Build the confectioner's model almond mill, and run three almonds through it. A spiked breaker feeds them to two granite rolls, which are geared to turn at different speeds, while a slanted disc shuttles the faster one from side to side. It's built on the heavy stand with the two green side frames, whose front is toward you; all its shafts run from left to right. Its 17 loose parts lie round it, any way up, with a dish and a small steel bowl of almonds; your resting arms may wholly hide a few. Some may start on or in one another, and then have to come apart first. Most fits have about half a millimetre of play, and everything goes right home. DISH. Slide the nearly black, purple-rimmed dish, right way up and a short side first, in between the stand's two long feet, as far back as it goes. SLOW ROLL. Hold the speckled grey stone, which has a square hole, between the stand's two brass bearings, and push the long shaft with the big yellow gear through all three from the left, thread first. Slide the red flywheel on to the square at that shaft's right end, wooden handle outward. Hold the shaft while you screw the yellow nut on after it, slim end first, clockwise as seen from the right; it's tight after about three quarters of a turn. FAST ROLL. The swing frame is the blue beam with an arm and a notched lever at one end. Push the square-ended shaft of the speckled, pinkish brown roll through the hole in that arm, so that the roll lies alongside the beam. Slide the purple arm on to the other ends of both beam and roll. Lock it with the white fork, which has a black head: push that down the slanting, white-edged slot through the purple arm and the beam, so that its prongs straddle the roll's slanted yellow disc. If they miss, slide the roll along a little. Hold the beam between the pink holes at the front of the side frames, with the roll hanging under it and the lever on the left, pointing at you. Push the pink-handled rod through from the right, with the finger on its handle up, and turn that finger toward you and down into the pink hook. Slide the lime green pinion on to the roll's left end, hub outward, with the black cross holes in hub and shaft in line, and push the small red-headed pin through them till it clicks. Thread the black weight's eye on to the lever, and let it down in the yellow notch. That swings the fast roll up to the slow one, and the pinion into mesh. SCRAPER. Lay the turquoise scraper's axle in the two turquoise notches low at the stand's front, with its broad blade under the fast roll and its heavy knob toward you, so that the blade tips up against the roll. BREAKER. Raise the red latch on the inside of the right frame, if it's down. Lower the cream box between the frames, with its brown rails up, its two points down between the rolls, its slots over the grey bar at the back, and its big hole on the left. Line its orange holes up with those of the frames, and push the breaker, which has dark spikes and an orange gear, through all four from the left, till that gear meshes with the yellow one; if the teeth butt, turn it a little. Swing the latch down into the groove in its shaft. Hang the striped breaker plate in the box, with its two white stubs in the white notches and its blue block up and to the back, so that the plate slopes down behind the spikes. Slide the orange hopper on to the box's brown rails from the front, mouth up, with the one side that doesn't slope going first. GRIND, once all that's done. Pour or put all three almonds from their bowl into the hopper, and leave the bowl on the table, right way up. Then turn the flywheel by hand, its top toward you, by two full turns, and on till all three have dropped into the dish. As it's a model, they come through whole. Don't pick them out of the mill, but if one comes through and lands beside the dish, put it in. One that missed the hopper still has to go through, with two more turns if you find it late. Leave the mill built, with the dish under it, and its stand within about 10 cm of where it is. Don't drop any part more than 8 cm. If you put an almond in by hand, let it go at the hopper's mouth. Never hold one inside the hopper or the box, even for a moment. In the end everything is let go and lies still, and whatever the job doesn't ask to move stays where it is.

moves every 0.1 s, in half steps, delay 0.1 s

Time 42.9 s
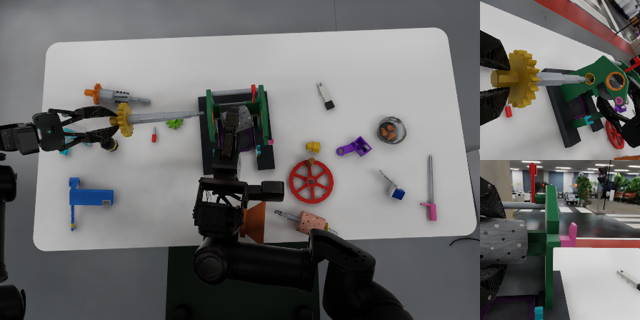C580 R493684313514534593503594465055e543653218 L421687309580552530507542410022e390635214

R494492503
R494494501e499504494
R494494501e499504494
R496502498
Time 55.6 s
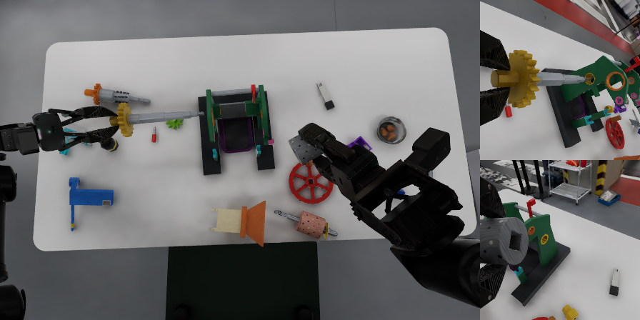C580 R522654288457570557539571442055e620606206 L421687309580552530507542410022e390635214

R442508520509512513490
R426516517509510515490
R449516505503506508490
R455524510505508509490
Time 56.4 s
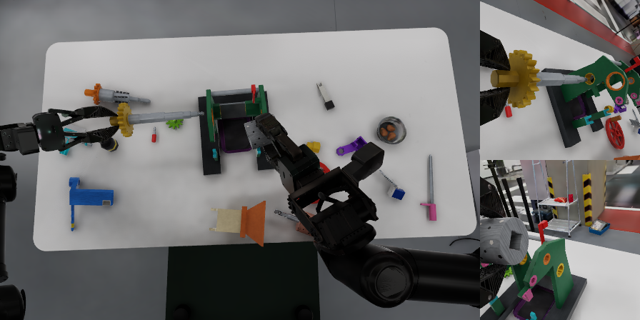C580 R502659296455555571519583448055e603631215 L421687309580552530507542410022e390635214

R464542523513510513490
R452564517511510513490
R471544511507508509490
R479546508507506507490
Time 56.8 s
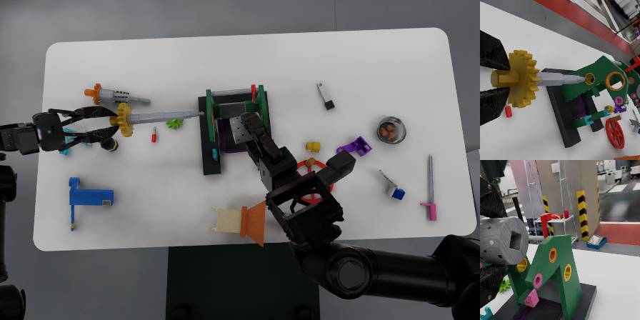C580 R494667302456542580507590457055e595641213 L421687309580552530507542410022e390635214

R484542519513506507490
R483550512509504507490
R489542509507504507490
R493528507504504504490
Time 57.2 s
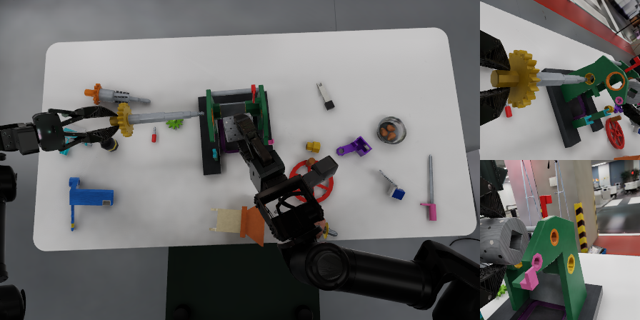C580 R491674305457533584501593464055e590646210 L421687309580552530507542410022e390635214

R497524508
R497516512502502500490
R501514510e489510489
R499512508502500502490e491510489
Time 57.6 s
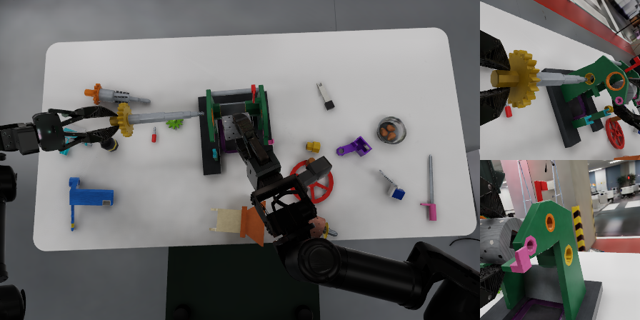C580 R490677307457532585500594465055e588648209 L421687309580552530507542410022e390635214

R501516508
R501514508502502500490
R497512508
R498508504
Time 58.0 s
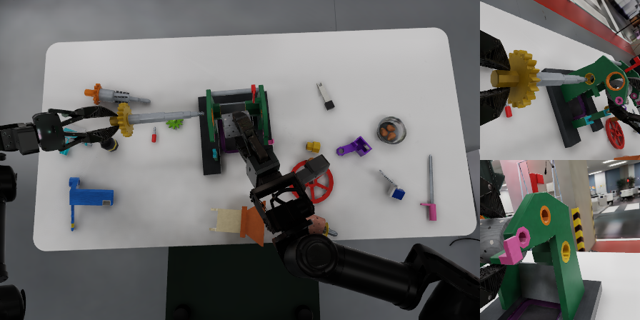C580 R490680309458531585500594466055e587649208 L421687309580552530507542410022e390635214

R500504500
hold
hold
R498506504500498502490
R495510510500496502490
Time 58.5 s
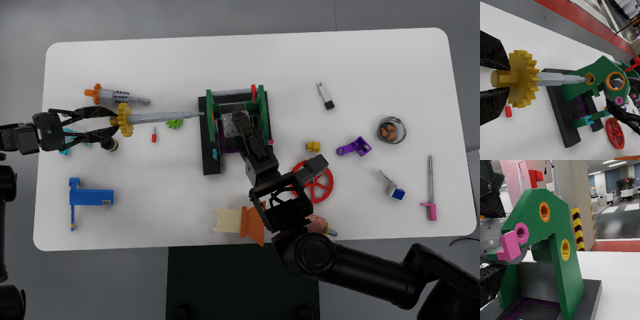C580 R490680309457530585499594466055e586649209 L421687309580552530507542410022e390635214

R501508512
R505504513
R505498509
R506498505
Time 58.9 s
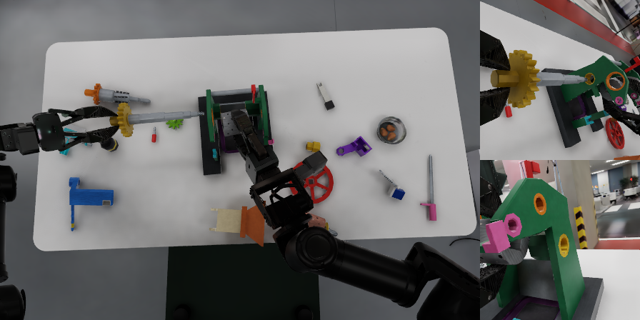C580 R490682310456531584499594465055e586649209 L421687309580552530507542410022e390635214

R504498504500504496490
R502498504501508494490
R499500506503512492490
R499502508503512490490
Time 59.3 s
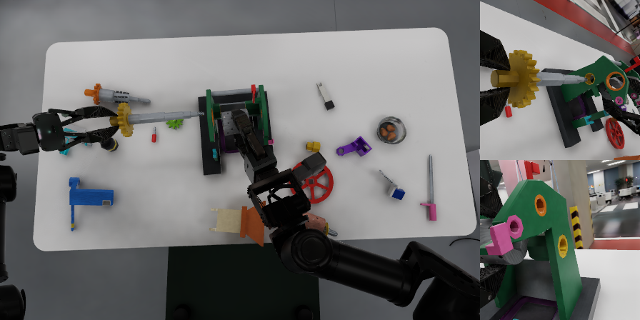C580 R490682311463532587501594466055e582650210 L421687309580552530507542410022e390635214

R499502508501512492490
R499502508501510494490
R499502508
R499504508
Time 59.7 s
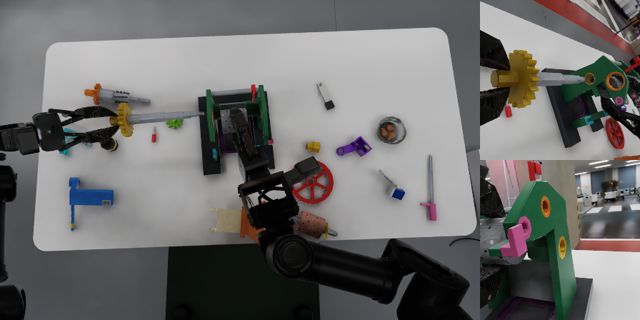C580 R490683312468533589503594466055e578652211 L421687309580552530507542410022e390635214

R500500504
hold
R500496502
R500496502
R500496502
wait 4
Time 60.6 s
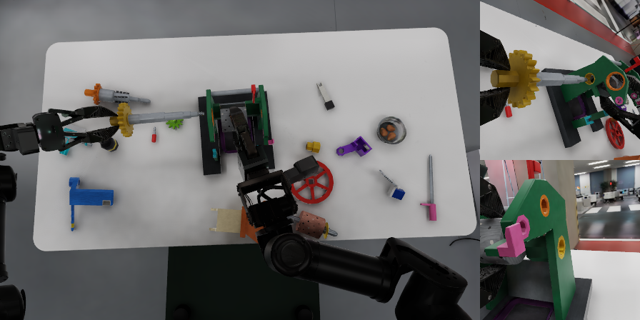C580 R490683312469533589503594466055e577652212 L421687309580552530507542410022e390635214

R499508512
R498514522
R500510516
R499508514
R498510516
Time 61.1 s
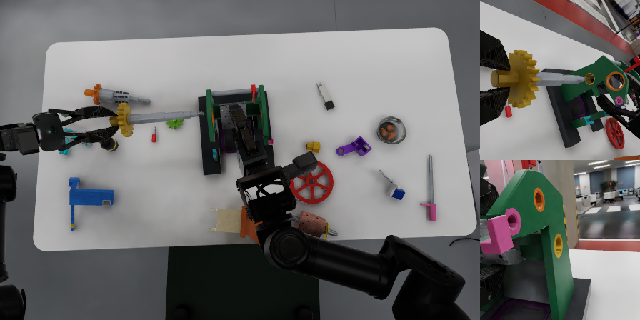C580 R489685315469533589503594466055e576652213 L421687309580552530507542410022e390635214

R500510516
R501508514
R499508512
R499508512
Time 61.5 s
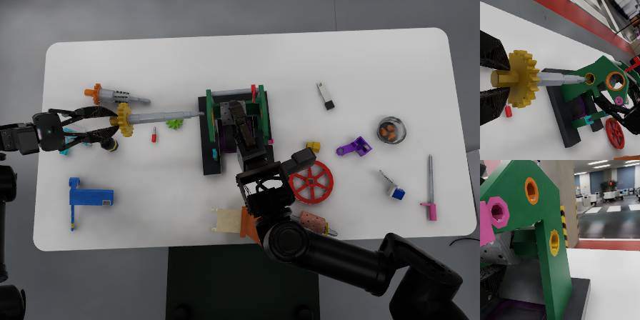C580 R489687318469533589503594467055e575652214 L421687309580552530507542410022e390635214

R499508512
R499506508
R500502504
hold
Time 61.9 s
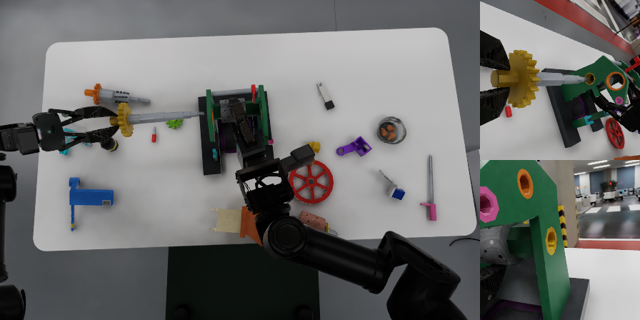C580 R489688320469533589503594467055e574652214 L421687309580552530507542410022e390635214

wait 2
R500500502 L504500500496500500490
R500498502500498500490 L508500501490500499490
L512496501482500498490
L516494504476500498490
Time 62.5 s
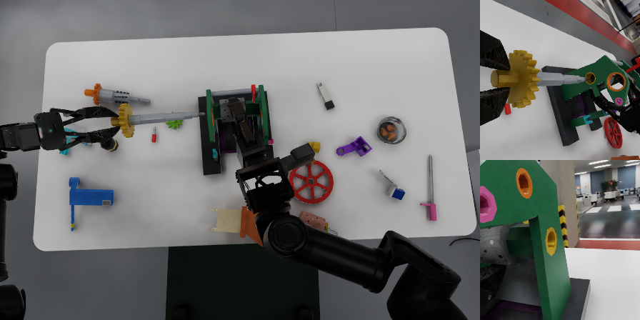C580 R489688320468533589503594467055e574652214 L422687309580555525508532406022e391635215

L512494505482500498490
L508494505488500499490
L500496502494502497490
L494496501
